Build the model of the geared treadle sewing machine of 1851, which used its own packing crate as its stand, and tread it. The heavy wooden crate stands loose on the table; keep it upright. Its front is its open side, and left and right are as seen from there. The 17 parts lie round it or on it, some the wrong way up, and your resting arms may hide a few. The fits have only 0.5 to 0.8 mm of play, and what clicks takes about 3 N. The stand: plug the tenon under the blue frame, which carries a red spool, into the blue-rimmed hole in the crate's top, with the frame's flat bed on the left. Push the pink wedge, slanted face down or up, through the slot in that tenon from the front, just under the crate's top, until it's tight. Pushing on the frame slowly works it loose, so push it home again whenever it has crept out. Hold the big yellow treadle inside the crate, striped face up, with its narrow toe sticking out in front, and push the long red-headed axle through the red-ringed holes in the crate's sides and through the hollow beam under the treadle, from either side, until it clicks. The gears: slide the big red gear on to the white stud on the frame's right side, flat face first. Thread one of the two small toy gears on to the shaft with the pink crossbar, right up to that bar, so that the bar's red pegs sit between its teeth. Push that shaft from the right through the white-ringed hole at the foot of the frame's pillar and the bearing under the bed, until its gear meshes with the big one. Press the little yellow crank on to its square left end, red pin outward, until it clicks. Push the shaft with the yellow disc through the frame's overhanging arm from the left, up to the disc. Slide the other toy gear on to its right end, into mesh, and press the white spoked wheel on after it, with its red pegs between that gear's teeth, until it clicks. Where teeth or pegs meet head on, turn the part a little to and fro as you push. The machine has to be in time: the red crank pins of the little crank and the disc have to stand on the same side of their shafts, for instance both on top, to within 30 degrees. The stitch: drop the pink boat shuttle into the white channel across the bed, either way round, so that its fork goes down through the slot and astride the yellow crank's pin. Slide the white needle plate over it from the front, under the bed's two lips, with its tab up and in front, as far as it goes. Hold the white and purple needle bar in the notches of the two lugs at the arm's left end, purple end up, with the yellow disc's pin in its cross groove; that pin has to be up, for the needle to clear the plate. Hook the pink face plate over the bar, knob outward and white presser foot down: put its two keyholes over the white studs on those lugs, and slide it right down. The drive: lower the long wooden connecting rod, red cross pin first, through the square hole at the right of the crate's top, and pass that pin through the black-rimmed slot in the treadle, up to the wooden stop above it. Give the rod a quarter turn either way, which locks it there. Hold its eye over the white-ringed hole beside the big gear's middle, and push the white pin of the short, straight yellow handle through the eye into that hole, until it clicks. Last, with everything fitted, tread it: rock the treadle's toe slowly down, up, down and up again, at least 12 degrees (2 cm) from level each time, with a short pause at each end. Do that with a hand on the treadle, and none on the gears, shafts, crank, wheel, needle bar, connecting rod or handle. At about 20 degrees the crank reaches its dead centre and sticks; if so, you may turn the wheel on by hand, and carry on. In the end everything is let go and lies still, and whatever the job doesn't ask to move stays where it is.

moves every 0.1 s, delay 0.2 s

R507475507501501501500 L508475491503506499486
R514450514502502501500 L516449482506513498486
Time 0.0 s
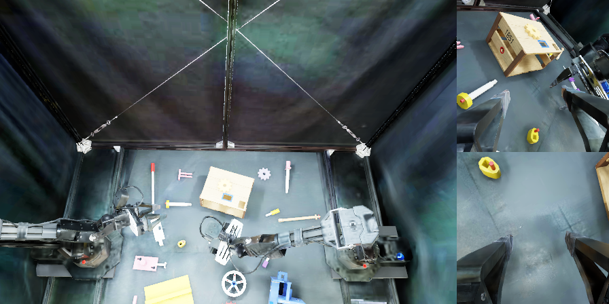C563 R496800315447580529543496590060 L454771331587527542549441436060

R524431514501504503485 L521434465512524498492
R533428512500505503485 L519433453516530498500
R542434507498503501491 L506443451522532504500
R547438503497502501500 L495451453528533508500
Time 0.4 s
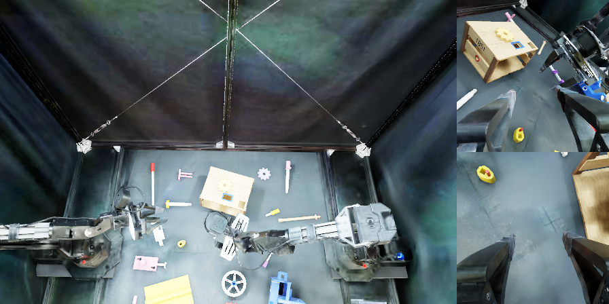C563 R502786317448580531544493590050 L458758322593525526535449422046

R553446504496501500500 L480467474533525516500
R558453505495499499500 L469477492535517520500
R563464507494496498500 L466486512531506520500
R566470508493495498500 L467488523526499517500
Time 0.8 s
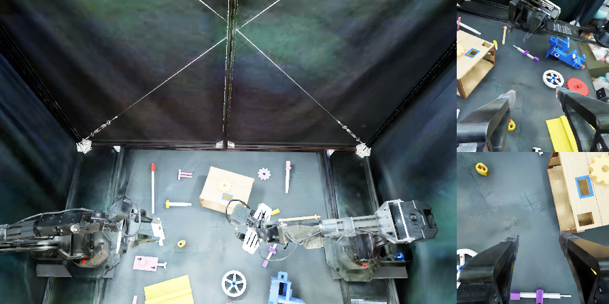C563 R520766319449581529543495590045 L456745307593536499506480402046

R568477505492490500500 L479489518516498509500
R569481500491486503500 L491489509507499503500
R563481493495482513500 L498490504
R556479487498478521500 L501489502
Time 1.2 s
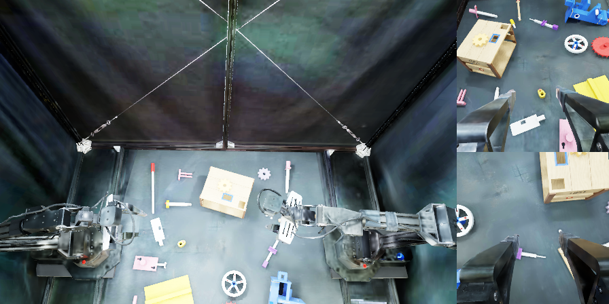C563 R543756321449584517531499595045 L446745312585553507504507400046

R538479486505480525500 L501490502
R522478489508486527500 L501490501
R507483489509490523500 L502499501500500500500
R501487493507494519500 L502508501501500503500
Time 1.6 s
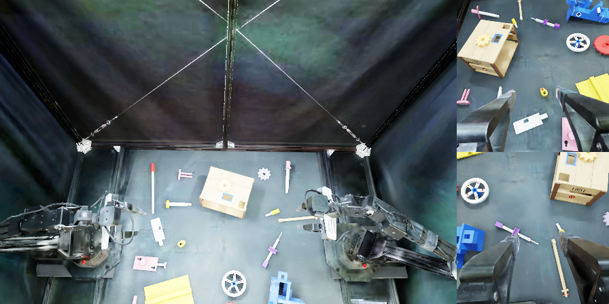C563 R563748318428569504502497600045 L446743312584553508504509400046

R497493495502496511500 L501509501
R496497499498500505500 L501508500
R496500501497501502500 L501506499
R496501500497500501500 L501506499
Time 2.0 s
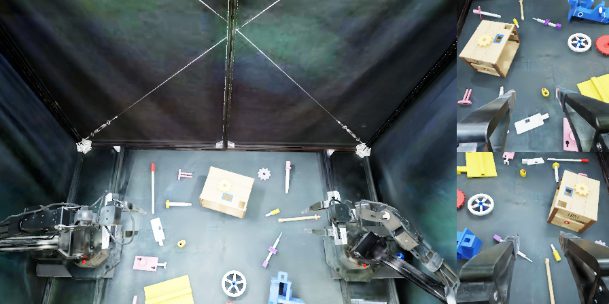C563 R565743316415553503495486599045 L446743313584553509505510401046

R497501501497500500500 L501506499
R497500501497500500500 L500505499
R497501502 L500504500
R498500502 L500502500
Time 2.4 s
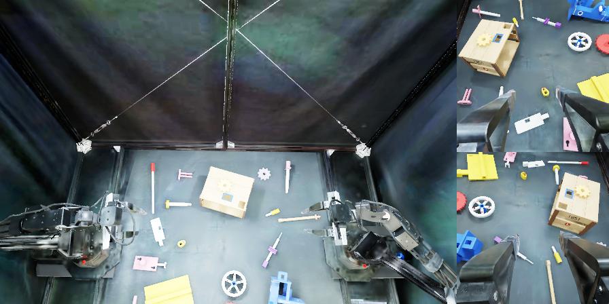C563 R564743315415552503495487599045 L446744313584554509504510401046

hold
hold
hold
hold
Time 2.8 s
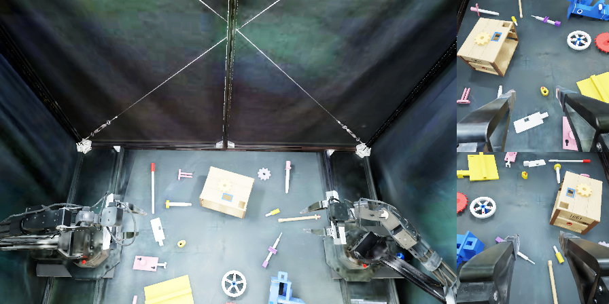C563 R564744316415552502495489599045 L446745312583554509504510401046

R485489516493502490514
R470481531486503480514
R455486542485505475508
R450494548488507474500
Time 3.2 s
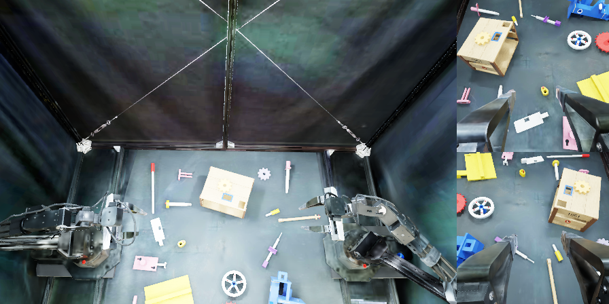C563 R561742320419558501497495600054 L446745313583555509504510401046

R447506548492509476500
R446513546495510478500
R446521541498510480500
R446526537500510481500
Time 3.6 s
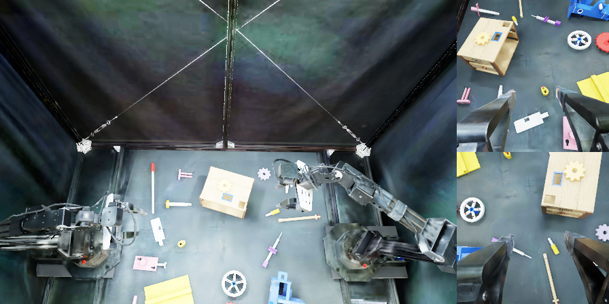C563 R543742336441581496509512599058 L446745313583555509504510401046

R448531533502510483500
R449535529504509485500
R452538525505509488500
R453539522507508491500
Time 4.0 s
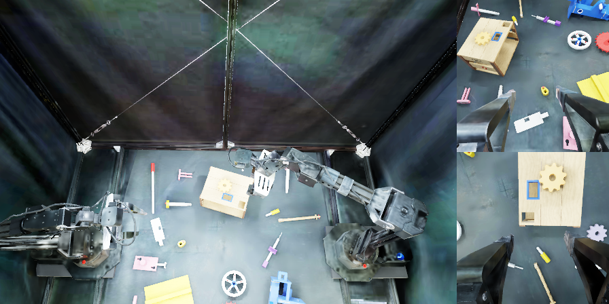C563 R523755349463593500526510596058 L446745313583555509504510401046

R468533517506506494500
R481526514505504496500
R492508509504503499500
R496494505503501501500
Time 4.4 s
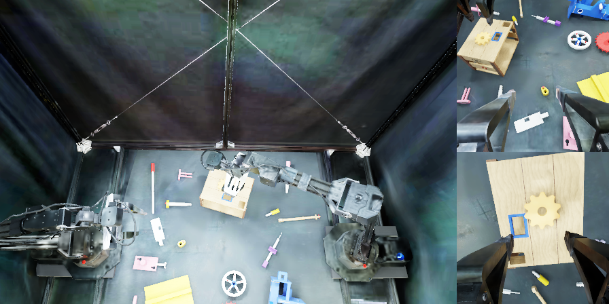C563 R509773356477597506536503593058 L446745313583555509504510401046

R498485502503500503500
R499484501503500503500
R499484501503500503500
R499484501503500503500
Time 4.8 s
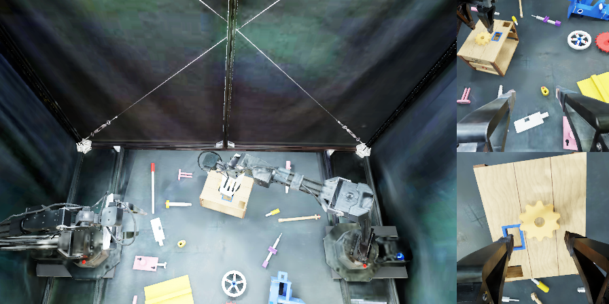C563 R508778358480598507538501593058 L446745313583555509504510401046

R499484501503500503500
R499484500502500503500
R499488499
R499495499
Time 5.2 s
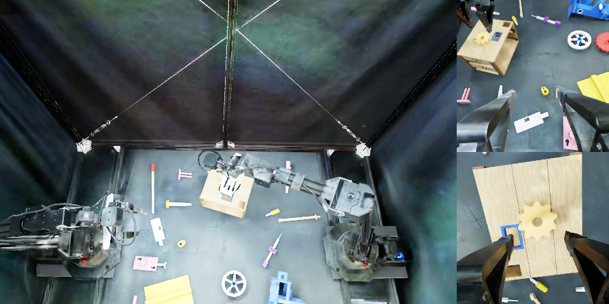C563 R508776358479597509538500593058 L446745313583555509504510401046

R500497499
hold
hold
hold
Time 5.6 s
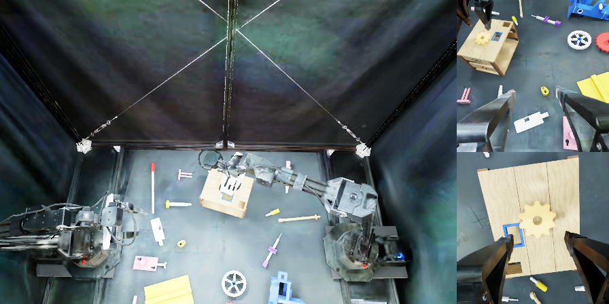C563 R508774358477597509538500593058 L446745313583555509504510401046

hold
R499509500
R499516500500499499500
R500520500
R501524499
R502525499499499497500
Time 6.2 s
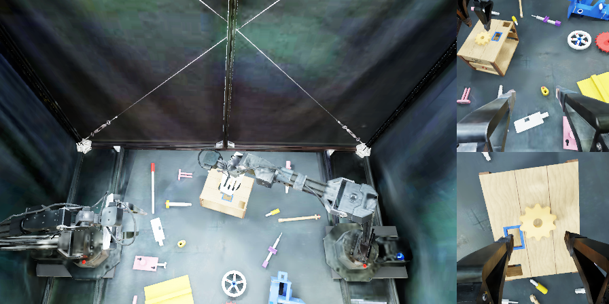C563 R507774358476596510537500593058 L446745313583555509504510401046

R502526499499498497500
R503523499499499496500
R501521500499499497500
R499520501
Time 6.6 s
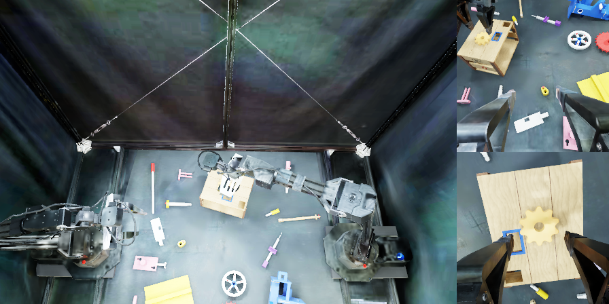C563 R507777358475596510537500593058 L446745313583555509504510401046

R498520502499500498500
R497518502499501499500
R498515502
R500514501
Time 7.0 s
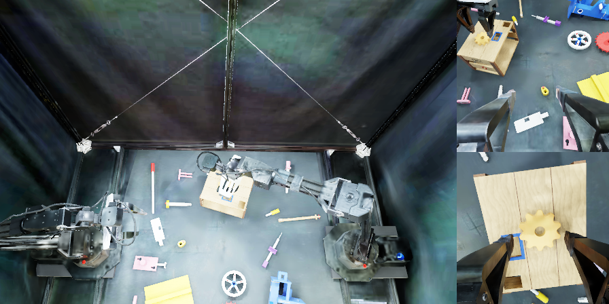C563 R506780359475596511537499593058 L446745313583555509504510401046

R501513500
R501513500
R502513500
R502513500
R502510500
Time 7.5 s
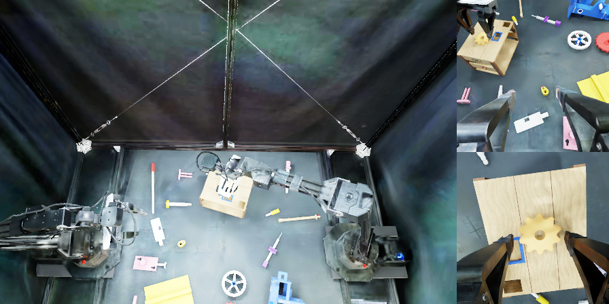C563 R505780359474596511537499593058 L446745313583555509504510401046

R502507500
R502504500
R502503500
R501502500
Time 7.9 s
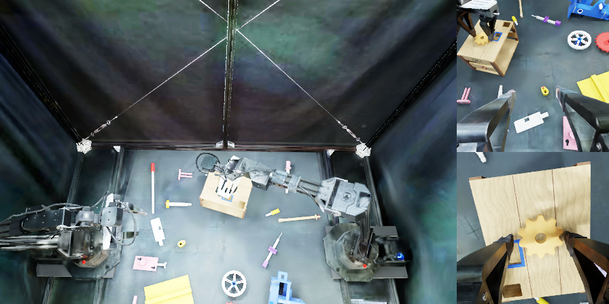C563 R505783359476596510537500593058 L446745313583555509504510401046

hold
hold
hold
hold
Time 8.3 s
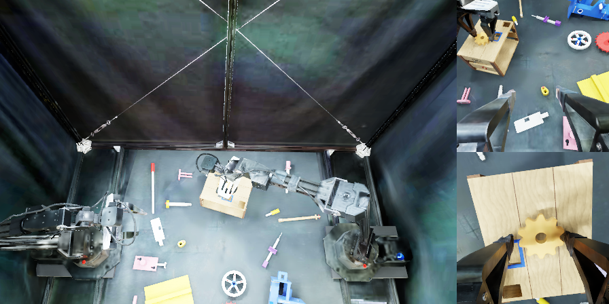C563 R505783359476597510537500593058 L446745313583555509504510401046

R500499500500500500482
R499499499500500500482
R500499500500500500490
R500499500500500500491
R500499501500500500491
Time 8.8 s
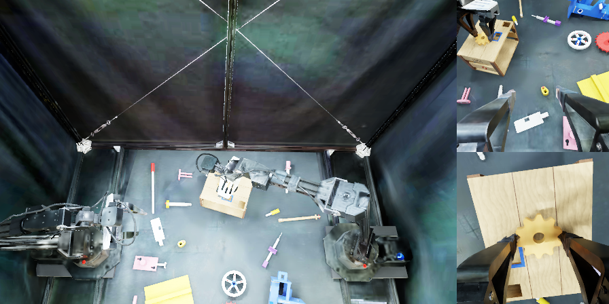C563 R505783359476597510537500593050 L446745313583555509504510401046

R499499500500500500491
hold
hold
hold
R496482495501497501490
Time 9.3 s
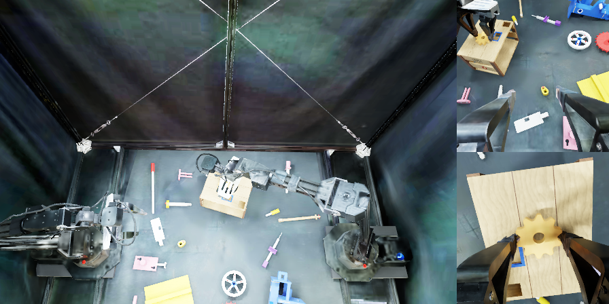C563 R506783359477597510537500593050 L446745313583555509504510401046

R493463490501493502490
R484468466501481500490
R477478445501470499490
R474488430501463498490
R476496426500461498490
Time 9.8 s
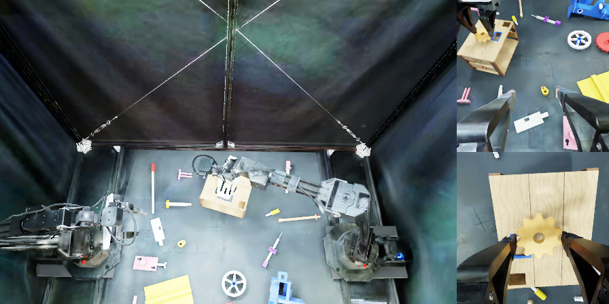C563 R503778353477597507525499597050 L446745313583555509504510401046

R479507437500459498490
R481515448500457498490
R483524471499458498490
R484530491499459499490
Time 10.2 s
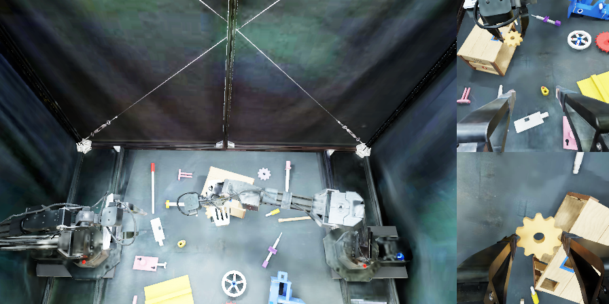C563 R495777330479598496474498597050 L446745313583555509504510401046

R484540505499461502490
R483546510498461504490
R489547505497470503490
R495547498497479501490
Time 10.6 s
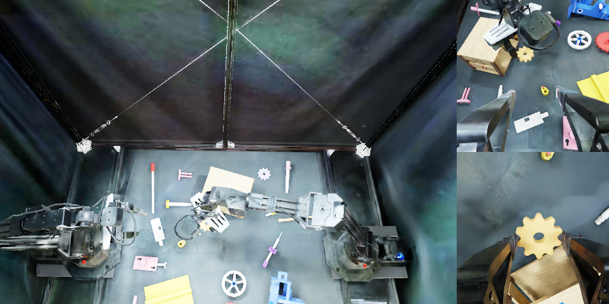C563 R489789325484598486428499569050 L446745313583555509504510401046

R498528494498489500490
R500512495498496500490
R500501496
R500499497
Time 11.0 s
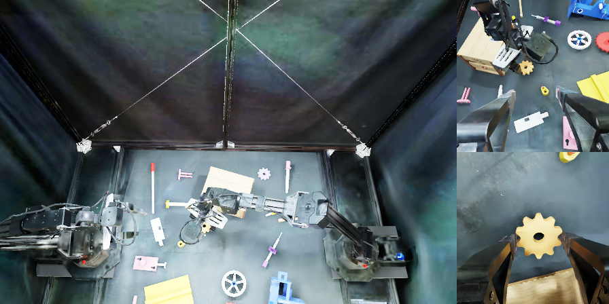C563 R487803326487597480414499551050 L446745313583555509504510401046

R500500498
R500500498
hold
hold
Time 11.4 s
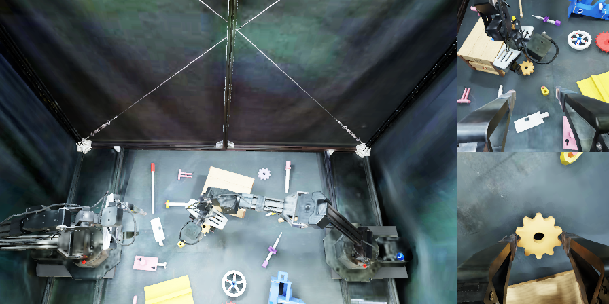C563 R487804326487597479414499550050 L446745313583555509504510401046

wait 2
R501504499
R501509498500498500490
R501513497
R501516497
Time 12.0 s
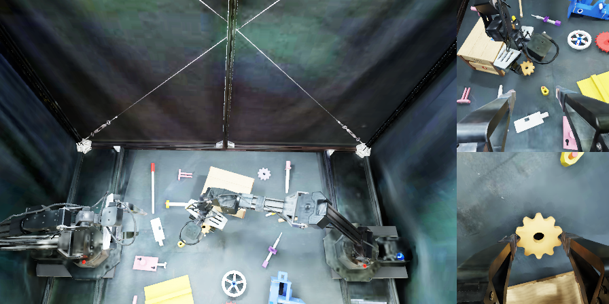C563 R486804326487597479413499550050 L446745313583555509504510401046

R502512497
R502508497
R502504497500499500514
R501503497500499500510
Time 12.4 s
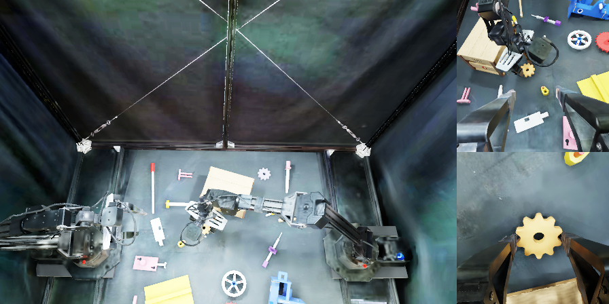C563 R486807325487597479413499549050 L446745313583555509504510401046

R501502497500499500507
R501502497
R501501498
hold
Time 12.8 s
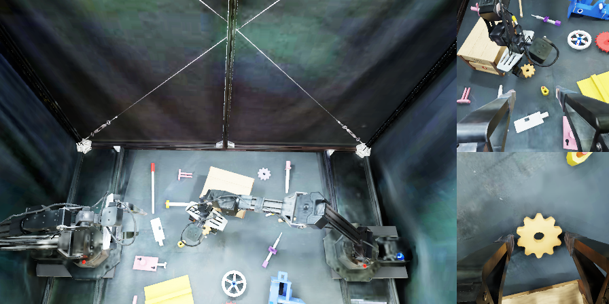C563 R487808325487597479412499548058 L446745313583555509504510401046

R499486503
R498470508501501502500
R500471508501501502500
R501474508501501502500
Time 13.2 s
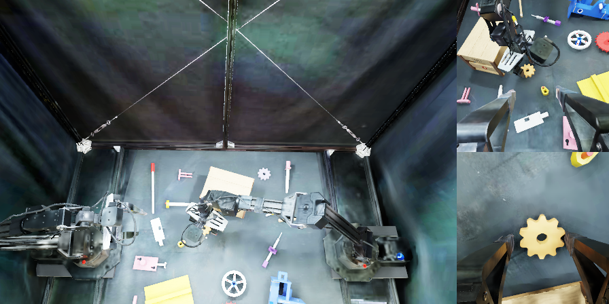C563 R487808324488597478412500548058 L446745313583555509504510401046

R501480507
R500485508
R498486507
R498488506
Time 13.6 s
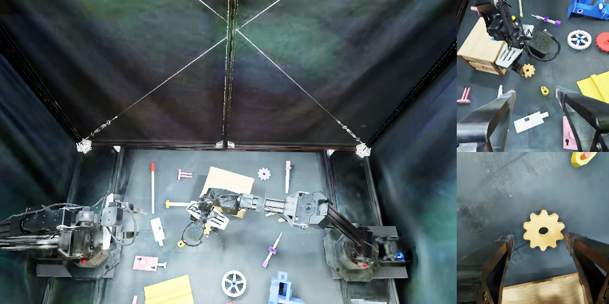C563 R488804325489597478412501547058 L446745313583555509504510401046

R497487506
R498490505
R499494504
R498496502
